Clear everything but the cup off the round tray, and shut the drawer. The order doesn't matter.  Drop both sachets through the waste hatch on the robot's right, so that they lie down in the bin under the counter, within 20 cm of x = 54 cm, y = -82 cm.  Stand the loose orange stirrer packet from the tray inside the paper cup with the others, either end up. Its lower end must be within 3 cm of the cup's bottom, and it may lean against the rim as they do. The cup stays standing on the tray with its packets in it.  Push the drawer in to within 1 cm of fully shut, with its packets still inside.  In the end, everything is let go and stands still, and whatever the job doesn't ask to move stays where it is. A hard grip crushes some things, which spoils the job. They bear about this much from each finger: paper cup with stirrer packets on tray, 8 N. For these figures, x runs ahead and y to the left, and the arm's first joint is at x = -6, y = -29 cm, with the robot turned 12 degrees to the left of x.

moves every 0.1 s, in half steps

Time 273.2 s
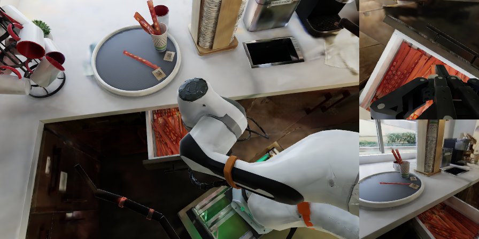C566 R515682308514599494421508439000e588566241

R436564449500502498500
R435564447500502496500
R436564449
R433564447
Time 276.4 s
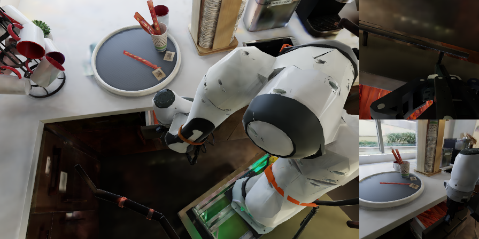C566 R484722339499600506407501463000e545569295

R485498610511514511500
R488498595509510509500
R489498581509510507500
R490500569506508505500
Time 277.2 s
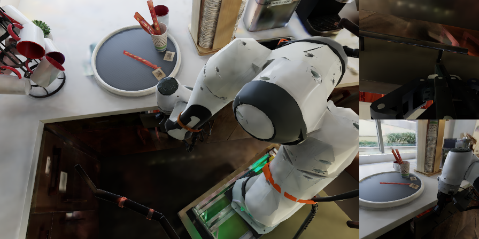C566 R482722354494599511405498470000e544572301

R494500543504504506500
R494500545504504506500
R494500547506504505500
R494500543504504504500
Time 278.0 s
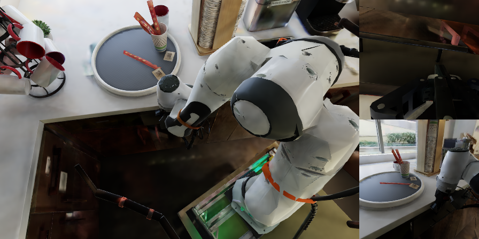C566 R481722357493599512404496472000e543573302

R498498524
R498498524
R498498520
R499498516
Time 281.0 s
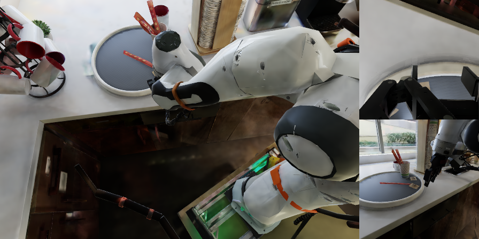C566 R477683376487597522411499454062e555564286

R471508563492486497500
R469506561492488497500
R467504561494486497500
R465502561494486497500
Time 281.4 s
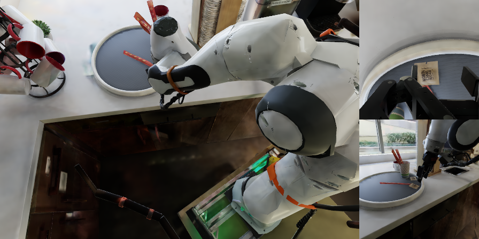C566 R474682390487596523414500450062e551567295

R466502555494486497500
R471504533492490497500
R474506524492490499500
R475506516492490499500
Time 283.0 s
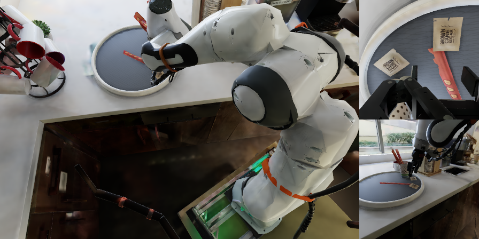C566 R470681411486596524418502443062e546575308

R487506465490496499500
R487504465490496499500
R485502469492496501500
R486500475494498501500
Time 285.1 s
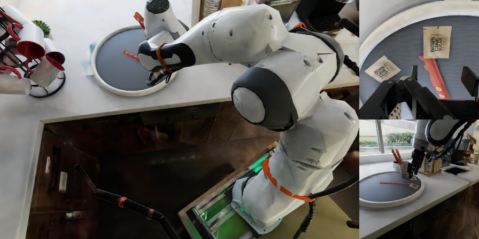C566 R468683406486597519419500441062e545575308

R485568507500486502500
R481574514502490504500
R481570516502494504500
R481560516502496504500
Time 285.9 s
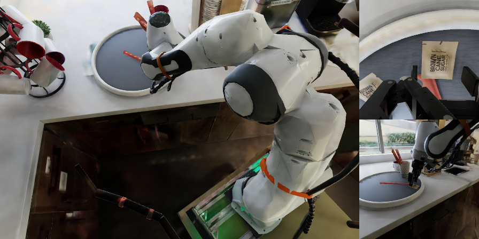C566 R468696405486598517422499437062e543579312

R487524517504498504500
R489526513504498504500
R491528511504498502500
R493526509506498501500
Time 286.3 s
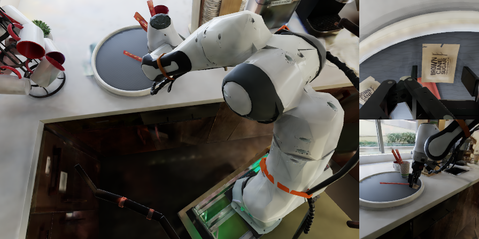C566 R468697405485598516422499437062e543580313

R493522509506498501500
R493516511506498501500
R493514513506498501500
R493512515506498501472
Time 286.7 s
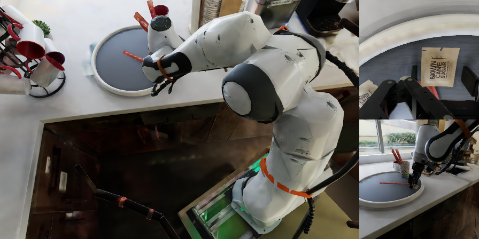C566 R468699404485598516422499437060e542580313

R493510515506498501472
R493510515506498501475
R495510512504498502484
R495512510504498500489
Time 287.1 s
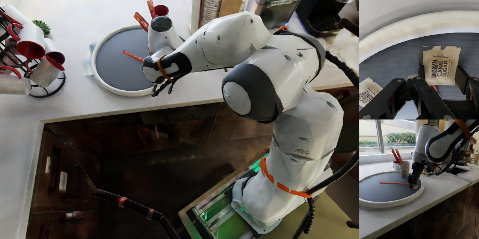C566 R467698405484597518422499437045e542580313

R497512508502498500489
R499512506502500500489
R498512504
R498512504
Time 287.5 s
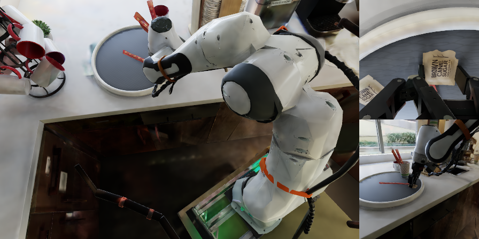C566 R467698406484597519423499437045e542580313

R500512502
R500512502
R500512500
R500512500
R500512500
R500512500
R500512500
R500512500
R500512500
R500512500
R500512500
R500512500
R500512500
R500512500
R500512500
R500480500
R500450500
R518424502498506498490
R536398503498510496490
R566404502496516494490
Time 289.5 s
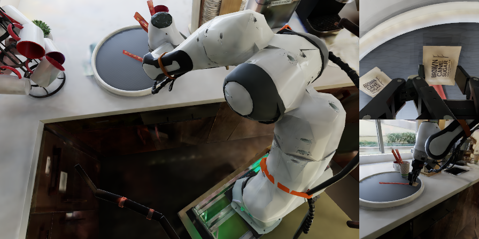C566 R469693408485597520422501438045e544579312

R588418499494522495490
R598440494492526497490
R603458487490526497490
R603468481490528497490
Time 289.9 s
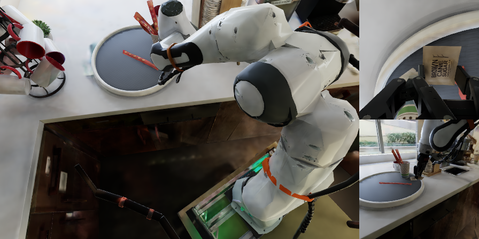C566 R482688412490597521416503446045e548575309

R599468480490528499490
R597468480490526499490
R597466482490526499490
R595466482490526501490
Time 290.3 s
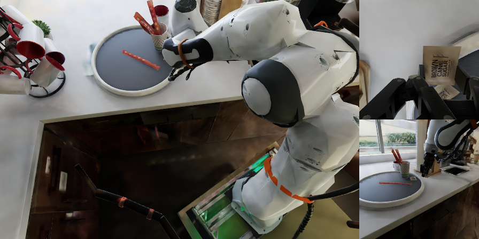C566 R497687414495598519411504455045e551573307

R595466484492526501490
R595466484492526501490
R591468484492524501490
R589468487492524501490
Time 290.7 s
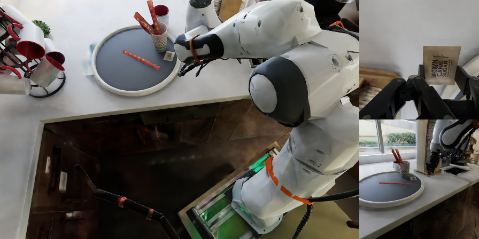C566 R512687417498598518407505464045e555572306

R589470489492522503490
R588470491492522503490
R588470493492520503490
R586472493492520503490
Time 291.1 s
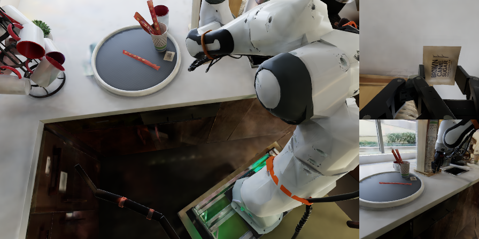C566 R527687420502598517404506473045e558571307

R582472495492518503490
R582472497492516503490
R580472501492514505490
R579472505492514505490
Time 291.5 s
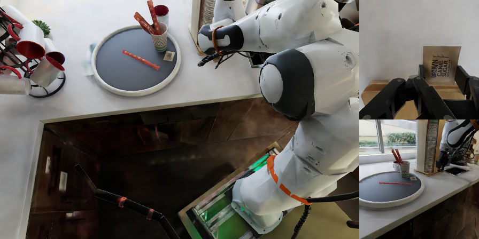C566 R542687422505599516402508481045e561571307

R577474510492512505490
R578476516492512505490
R574480520492512505490
R572484524492510505490
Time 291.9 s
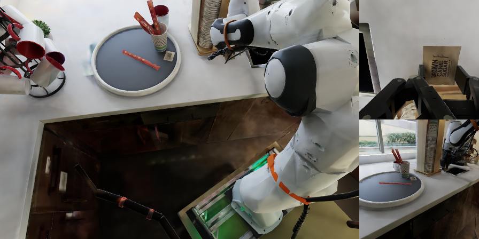C566 R556686425507599514401509487045e563572309

R573488528494510504490
R571488530495510506490
R571488530495510506490
R571488532493510507490
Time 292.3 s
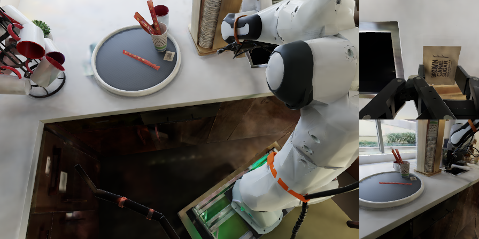C566 R570687430508599513401509491045e566574312

R569486532495508506490
R569486534495508506490
R571488536495510506490
R569488536495510506490
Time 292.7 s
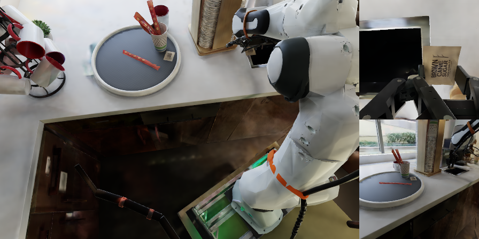C566 R584688434510599512401510496045e569577317

R571488538495510506490
R569488538495508506490
R569488538495508506490
R570488540495508506490
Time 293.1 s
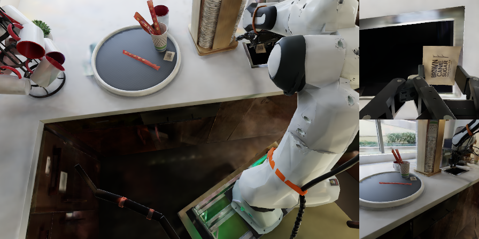C566 R598689439511599510401511500045e572581322

R570488540497510506490
R568488542497510508490
R570488542497510508490
R570488542497508508490
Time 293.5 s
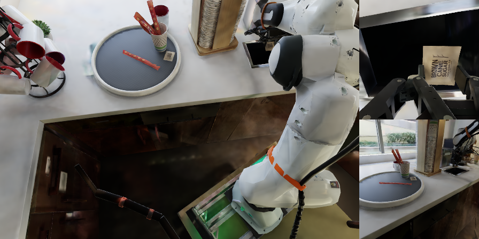C566 R611690443513599509401512504045e576587327

R570486544497508508490
R570486544497508508490
R564486545499508508490
R556486542499508508490
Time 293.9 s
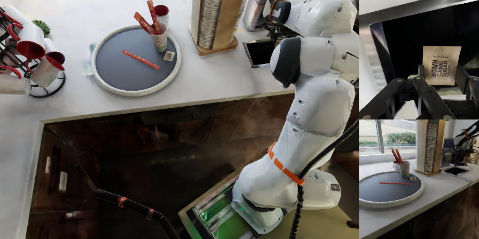C566 R625691448514599507401513508045e580594332

R541486537499506508490
R521484530499504508490
R512482527499504508490
R508480523499504510490
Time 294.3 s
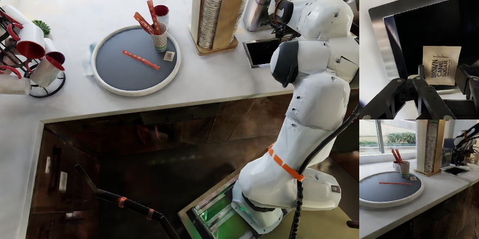C566 R631692451515599506402514510045e583599336

R508478521499504510490
R507478517501502510490
R507480515501502510490
R503480514501502510490
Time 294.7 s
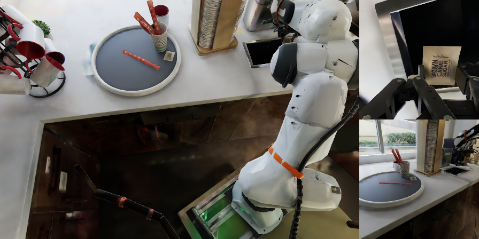C566 R635692453515599506402514512045e585603337

R501480514499502510490
R501478514499502510490
R497478512501502510490
R493478511501502510490
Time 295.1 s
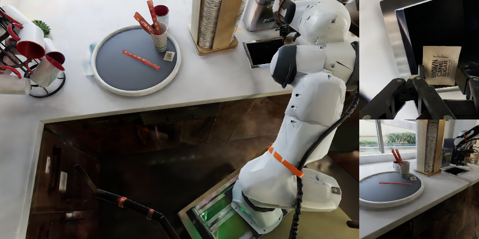C566 R637693454515599506402514512045e586605338

R487478507501500510490
R484476505501500510525
R482476505501500510525
R482476505501500510524
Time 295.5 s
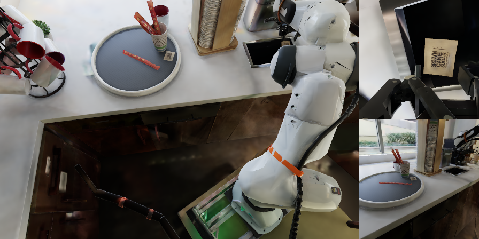C566 R637692454514599506402513512058e587606339

R486478503501500508516
R492486501501500506508
R498494498
hold
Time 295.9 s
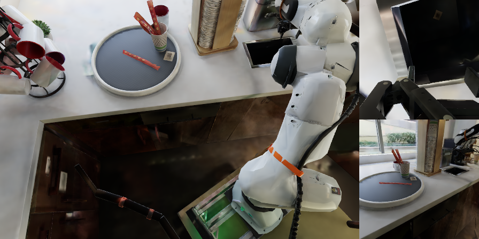C566 R636690455511599506401510512070e587606338

hold
hold
hold
hold
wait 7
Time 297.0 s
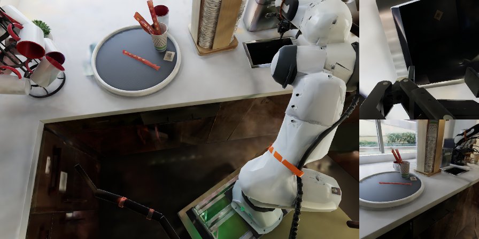C566 R636690455511599506401510512070e587606338

R471498488500498500460
R444496479502496502460
R425492472504496502460
R413484465506494499460
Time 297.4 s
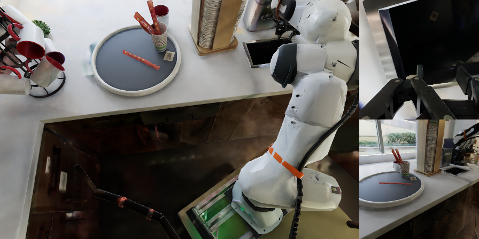C566 R629691454509599507401508510044e584602337

R406480456506496499460
R405480450506496499460
R407480446506498499469
R409482443506496499478
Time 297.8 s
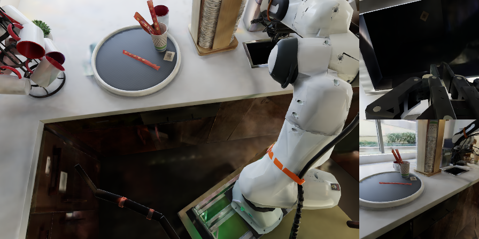C566 R614690450507599509400506506008e578593332

R413482445506496499487
R415482445506496499500
R415482447508496497500
R417482449508498497500
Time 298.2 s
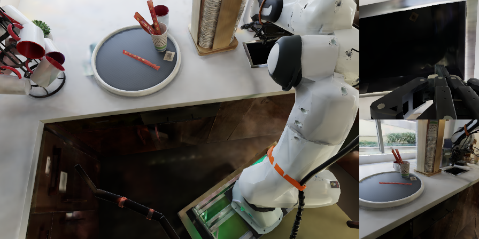C566 R600689444504599511400504503000e574585326

R417482449508498497500
R417482449508496497500
R420482451508496497500
R420482451508496497500
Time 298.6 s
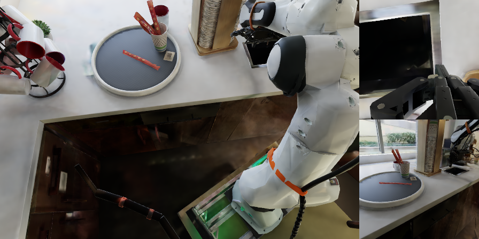C566 R586688439502599513400502500000e570579320

R420482451508496497500
R422482452508496495500
R422482454510496495500
R420480455510496497500
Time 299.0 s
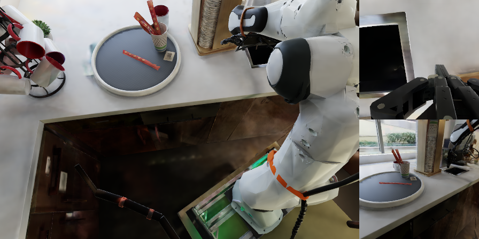C566 R572687434501599515400502496000e567575314

R422482456510496497500
R422480456510496497500
R422480456510496497500
R422482458510496499500
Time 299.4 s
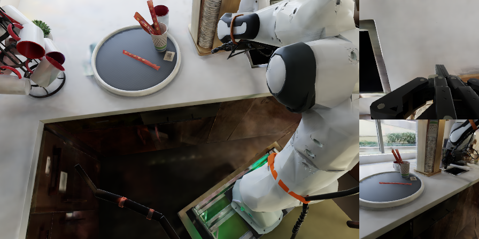C566 R558686428500598518400501493000e564572309

R422482460510496499500
R421482462510496499500
R423482464510496499500
R419480469510496499500
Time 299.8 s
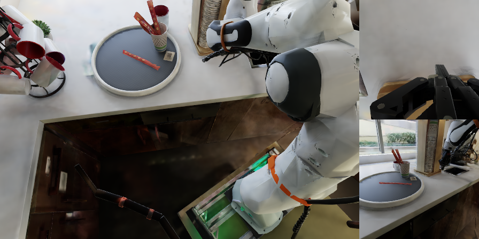C566 R545685423498598520401500489000e562570305

R419480471510494499500
R420480475512494501500
R418482481512494501500
R416482483512494501500
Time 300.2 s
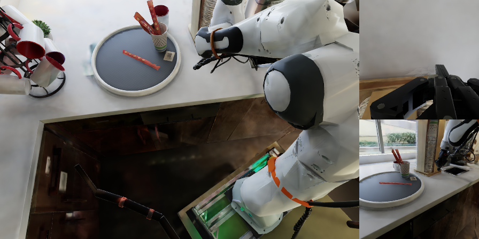C566 R530684420495597523401499484000e560569303

R417482487512492501500
R415482497514490503500
R416482505514490503500
R419484511514490503500
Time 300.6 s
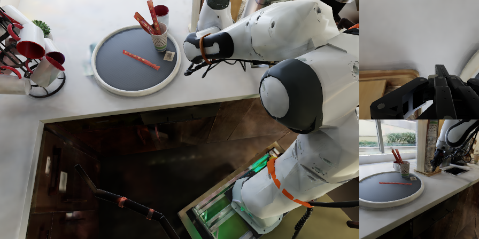C566 R516682418491596527402497478000e558569302

R420486527514488503500
R417488545516486505500
R421490561516486505500
R424494577516484505500
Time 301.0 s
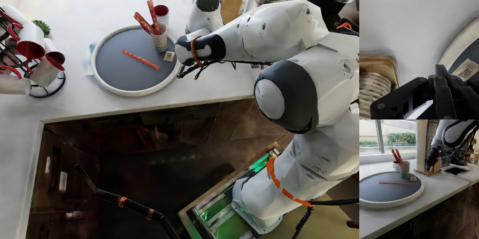C566 R504680421486594531404496471000e555570303

R427496586516482505500
R431498588516482505500
R446500573512486505500
R456500568510488505500
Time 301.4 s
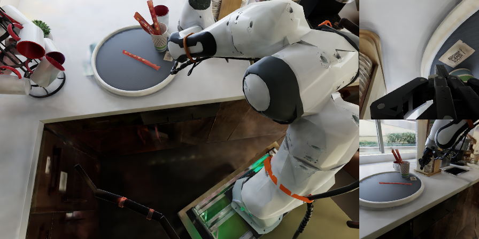C566 R495680429482592536407496463000e552574309

R461498563510490505500
R467494559510490505500
R468496555508492505500
R472496549508492505500
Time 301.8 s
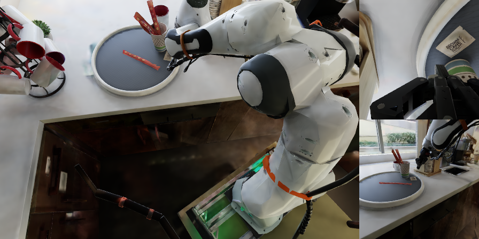C566 R491679435479590537409496459000e551577313

R475496542506494505500
R479498540506494503500
R481498538506496503500
R481498536506496503500
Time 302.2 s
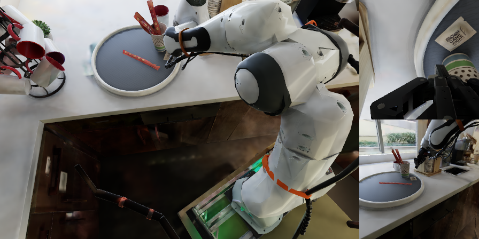C566 R489679438478590538410496457000e550579315

R481498534506496503500
R484498529506496503500
R488498525504498504500
R492498521
